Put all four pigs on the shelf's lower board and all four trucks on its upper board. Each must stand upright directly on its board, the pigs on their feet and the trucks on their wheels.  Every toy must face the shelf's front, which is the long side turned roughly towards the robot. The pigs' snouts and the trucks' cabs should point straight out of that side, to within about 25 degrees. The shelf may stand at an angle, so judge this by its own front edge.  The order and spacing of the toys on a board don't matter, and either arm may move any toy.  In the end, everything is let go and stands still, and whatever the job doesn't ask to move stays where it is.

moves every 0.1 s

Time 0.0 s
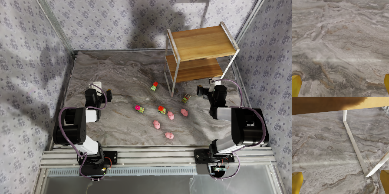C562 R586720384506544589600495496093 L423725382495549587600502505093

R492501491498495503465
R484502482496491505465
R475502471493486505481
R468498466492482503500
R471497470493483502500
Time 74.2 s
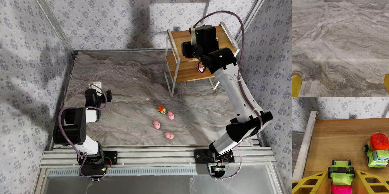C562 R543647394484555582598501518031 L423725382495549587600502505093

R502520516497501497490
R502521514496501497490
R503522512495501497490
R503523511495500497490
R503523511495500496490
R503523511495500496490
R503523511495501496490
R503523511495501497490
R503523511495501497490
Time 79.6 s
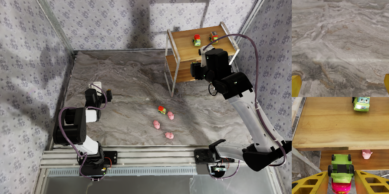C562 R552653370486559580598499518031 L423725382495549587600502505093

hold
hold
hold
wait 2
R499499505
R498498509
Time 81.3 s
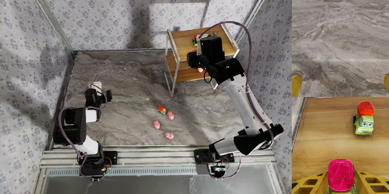C562 R549651383488559580599499515031 L423725382495549587600502505093

R496500515
R496502514500497500490
R497502512
R497502513
R497502510
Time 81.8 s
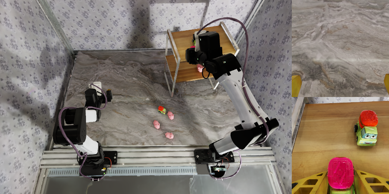C562 R548651388488559580599500515031 L423725382495549587600502505093

R497503509
R497504509
R497504510
R497505510
R497505509
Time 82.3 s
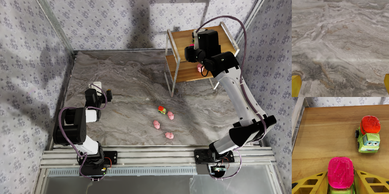C562 R548651391488558580599500515031 L423725382495549587600502505093

R498505506
R498505504499497499490
R499505502499497499490
R499505502499497499490
R499505502
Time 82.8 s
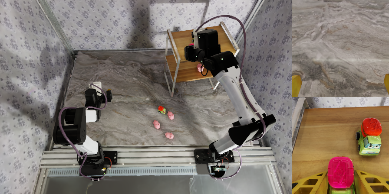C562 R547651392487558580599499516031 L423725382495549587600502505093

R499505502
R499505502
R499505501
R499505500
R500505499
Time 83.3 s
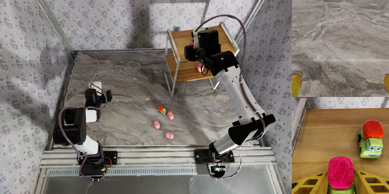C562 R547651393486558581598499518031 L423725382495549587600502505093

R500505499
R500505499
R500505499
R500505499
R500505499
R500504499
R500504499
R501504499
R501504499
R500504499
R500504499
R501503499
R501503498
R501503499
R501503499
R501503499499500500520
R500503499499500500520
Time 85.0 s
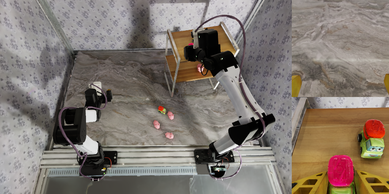C562 R547653393486558580598499518040 L423725382495549587600502505093

R500502499499500500518
R500495500
R500494500
R500494500
R501488494
R502482488
R505477475
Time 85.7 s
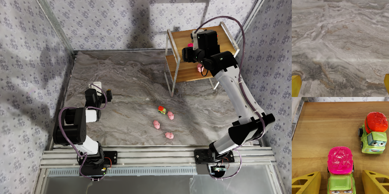C562 R547654392486560579598499518049 L423725382495549587600502505093

R507471464502499501500
R507477454503498501500
R507483447504497502500
R503490450505496502500
R496505458504496502500
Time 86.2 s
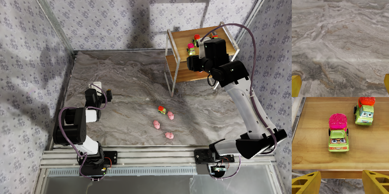C562 R551652376485562577598498521049 L423725382495549587600502505093

R491515467504496502500
R490516475504497502500
R489511481508498504500
R489507485511499505500
R490506486512500506500
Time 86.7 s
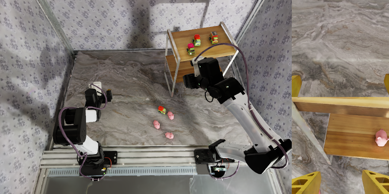C562 R547669364481568571596497529049 L423725382495549587600502505093

R490507488512500506500
R490508490512501506500
R489511489512501506500
R489512489512501506500
R489512491512501506500
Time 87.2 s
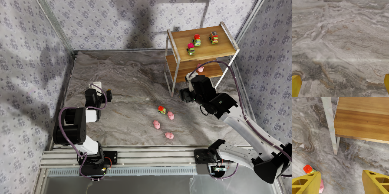C562 R543684356477568569594497534049 L423725382495549587600502505093

R489512492512501507500
R491501498512502507500
R490501497512502508500
R489503497513502508500
R488513492512501507500
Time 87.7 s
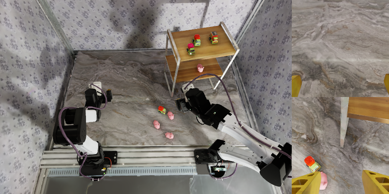C562 R540697350474567569593496538049 L423725382495549587600502505093

R491504496511502507500
R490503498511503508500
R488503498511503509500
R487513493510502509500
R490505497510503508500
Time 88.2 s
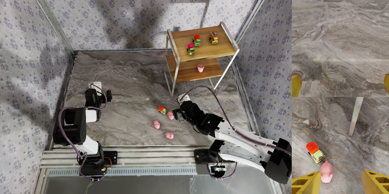C562 R537710343472568568591495541049 L423725382495549587600502505093

R489504498510503509500
R487502499511503510500
R487508497510502509500
R489508497508503508500
R491499503508504508500
